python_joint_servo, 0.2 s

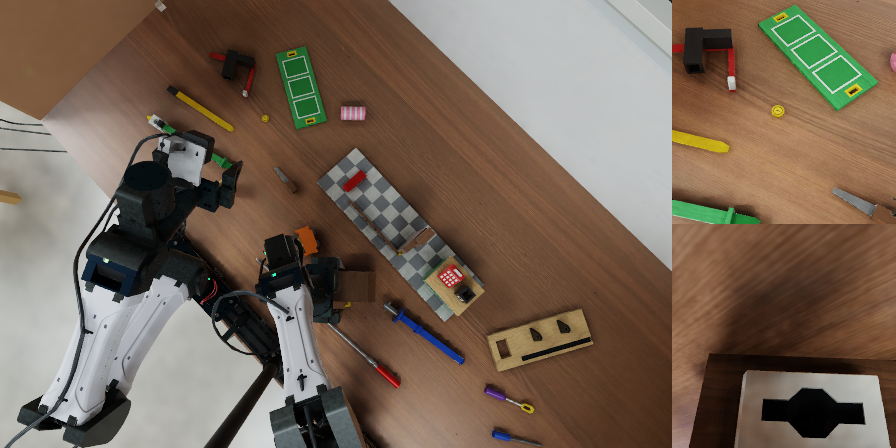R joints 65 121 79 -60 28 -66, 206 19 27, 35 -37 -86, 70 71 -2, 87. L joints 25 32 38 -42 0 1, 210 345 222, 73 35 -59, 43 -90 -1, 93. Camera 236 56 911, 7 8 -99, 72 -69 -1
right.servo_j([1.141, 2.114, 1.370, -1.049, 0.494, -1.157])
right.gripper.move(0.087)
left.servo_j([0.434, 0.559, 0.661, -0.728, 0.007, 0.010])
left.gripper.move(0.093)

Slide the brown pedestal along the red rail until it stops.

right.servo_j([1.205, 2.058, 1.463, -1.157, 0.471, -1.082])
right.gripper.move(0.088)
